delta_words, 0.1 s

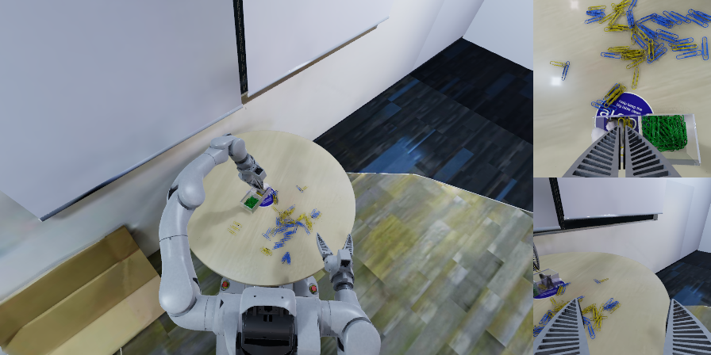R 276 1152 495, 3 34 94, 100 1 -4, 119. L -28 1218 773, 30 95 1, -60 20 -77, 5. Camera 1317, 0 83 56, 100 0 0

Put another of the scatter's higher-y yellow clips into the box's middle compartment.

L left 4 down 18 away 4 tipaway 1 ccw 1 open 1
